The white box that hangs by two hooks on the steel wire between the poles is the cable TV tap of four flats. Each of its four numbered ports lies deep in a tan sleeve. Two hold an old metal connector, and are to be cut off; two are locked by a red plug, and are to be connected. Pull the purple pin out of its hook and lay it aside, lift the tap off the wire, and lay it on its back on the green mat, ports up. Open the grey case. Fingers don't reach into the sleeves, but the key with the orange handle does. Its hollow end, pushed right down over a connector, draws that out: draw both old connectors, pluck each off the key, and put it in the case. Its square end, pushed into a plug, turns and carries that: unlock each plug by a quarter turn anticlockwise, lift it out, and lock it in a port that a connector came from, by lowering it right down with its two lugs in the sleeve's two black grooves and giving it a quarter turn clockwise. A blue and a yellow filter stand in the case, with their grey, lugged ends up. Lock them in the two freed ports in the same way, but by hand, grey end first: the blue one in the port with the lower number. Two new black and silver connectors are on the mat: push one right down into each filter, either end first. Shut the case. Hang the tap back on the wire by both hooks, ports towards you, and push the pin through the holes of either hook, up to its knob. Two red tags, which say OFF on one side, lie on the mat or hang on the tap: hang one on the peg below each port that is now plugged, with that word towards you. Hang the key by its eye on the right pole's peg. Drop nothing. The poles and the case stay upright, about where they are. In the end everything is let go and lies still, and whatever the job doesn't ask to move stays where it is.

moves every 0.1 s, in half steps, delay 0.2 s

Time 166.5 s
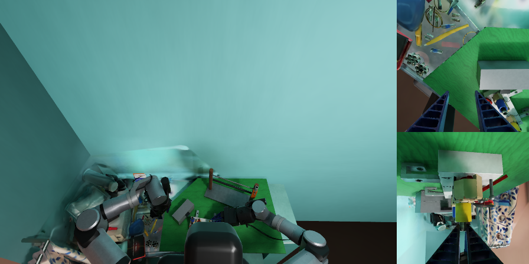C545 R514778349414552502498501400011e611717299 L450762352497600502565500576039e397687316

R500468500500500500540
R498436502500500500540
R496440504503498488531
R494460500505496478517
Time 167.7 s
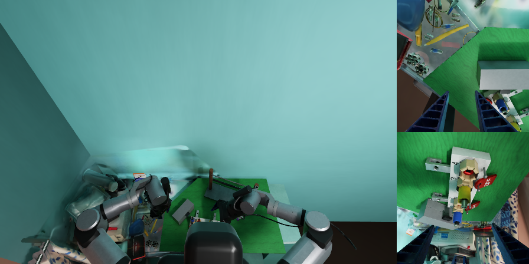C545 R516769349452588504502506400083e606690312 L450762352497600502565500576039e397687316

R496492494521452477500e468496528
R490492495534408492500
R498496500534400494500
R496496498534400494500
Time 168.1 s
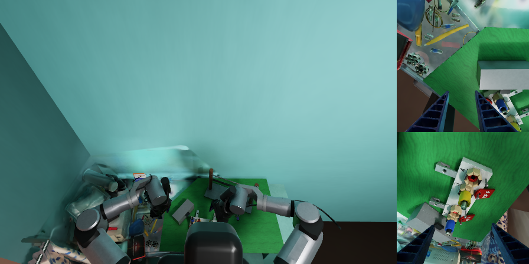C545 R516768349467594506539520410083e599686319 L450762352497600502565500576039e397687316

R496496500534400496500
R496496500534398496500e492524508
R496496498534400496500e492526508
R494496498534402498500
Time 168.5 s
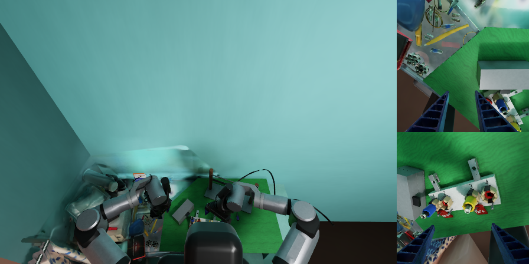C545 R516768349467594506590533472083e597688321 L450762352497600502565500576039e397687316

R494496498536400496500
R496498498536398494500
R494496496534398494500
R496494496536400496500
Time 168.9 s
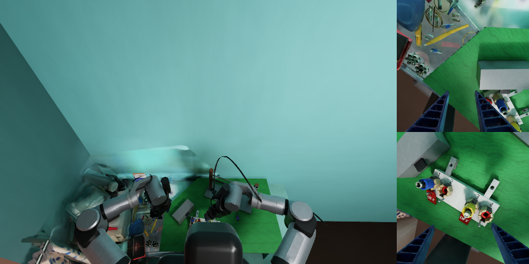C545 R516769349466594506587528541083e596691322 L450762352497600502565500576039e397687316

R496494496536398496500e504518498
R496496496536398496500e504520496
R482526495518444499500
R476554497504488500500
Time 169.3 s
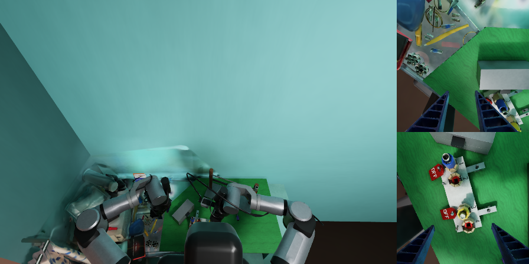C545 R516768349467594506531505595083e595693322 L450762352497600502565500576039e397687316

R474568497
R484542497
R484540499
R480546503
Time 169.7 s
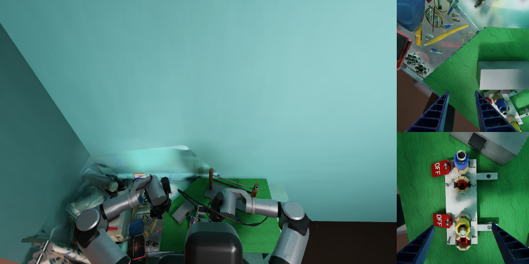C545 R512778349466594506516500599083e592699324 L450762352497600502565500576039e397687316

R480550495
R488528497
R490522499e490524499
R488522501e490526499
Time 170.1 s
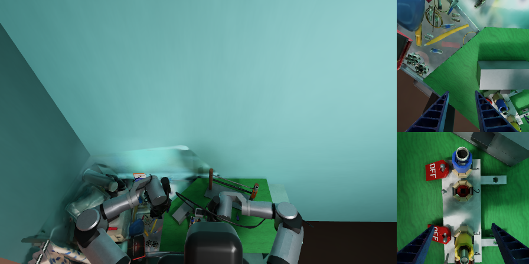C545 R508787350466594506516500599083e588705325 L450762352497600502565500576039e397687316

R488522497
R490516499
R492514500
R492512500
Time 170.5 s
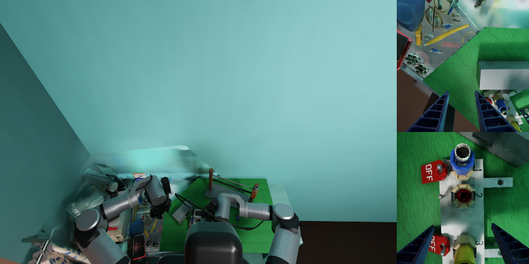C545 R507791350466594506516500599083e587708325 L450762352497600502565500576039e397687316

R492512500
R492512498
R492512498
R494506498
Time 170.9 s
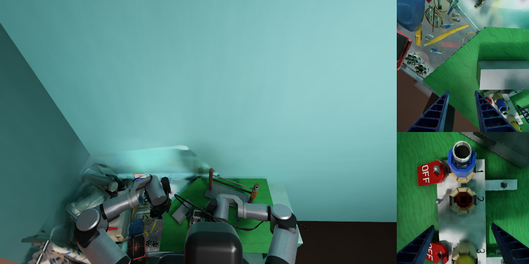C545 R506795350466594506516500599083e585710325 L450762352497600502565500576039e397687316

hold
hold
hold
R498498500498500500460
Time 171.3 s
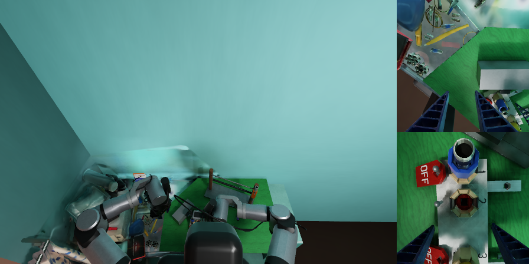C545 R505796350466594506516500599083e585711325 L450762352497600502565500576039e397687316

R498498500498500500460
R500498500500500500460
R500498500500500500460
R500498500500500500460
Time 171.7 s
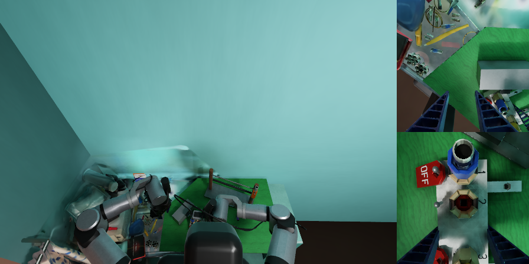C545 R505796350466594505516501599064e585711325 L450762352497600502565500576039e397687316

R500498500500500500460
R500470502
R500442502
R503420514510498505490
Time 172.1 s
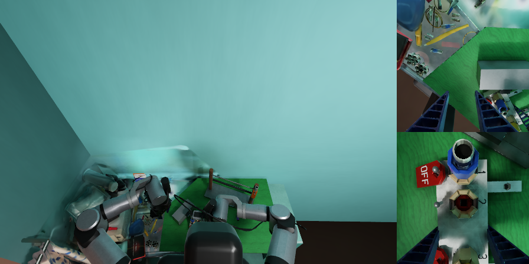C545 R505795350467594504517501599064e585710325 L450762352497600502565500576039e397687316

R511418519516496505490
R529418528526494505490
R536416536534492506490
R542424540538494504490
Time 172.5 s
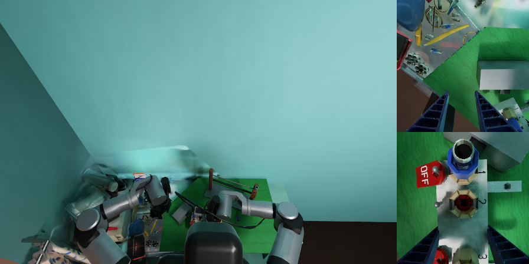C545 R509778353465593513514491599064e592702323 L450762352497600502565500576039e397687316

R536430536538494502490e552478463
R534444532536496500490e542488464
R534456530536498498490
R533466528536500496490
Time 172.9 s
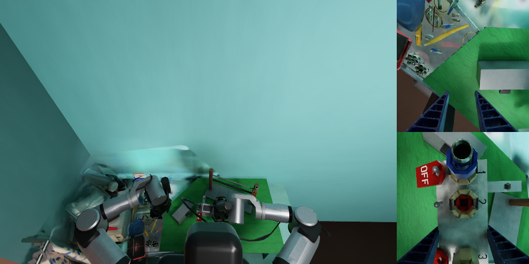C545 R518765362463585537511465593064e602696317 L450762352497600502565500576039e397687316

R529472526536500494490
R529482522534502492490
R527488519534506492490
R525494517532508492490
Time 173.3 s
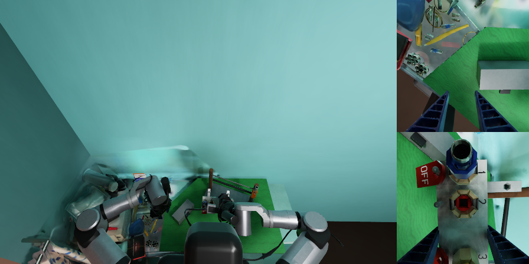C545 R525758368468574560510440579064e607696312 L450762352497600502565500576039e397687316

R521498513532508492490
R521498513532508492490
R519502511532508492490
R519504513533512490490e484568495
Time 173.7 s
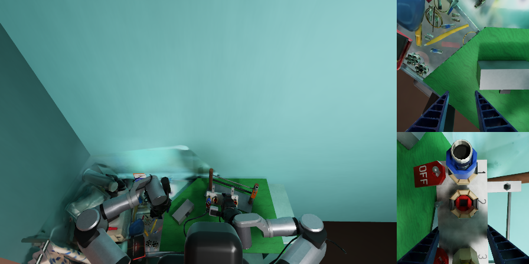C545 R530756373476559577511423563064e607703311 L450762352497600502565500576039e397687316

R519508513531514490490
R523510515531514490490
R525510515531514490490
R523514513531514490490
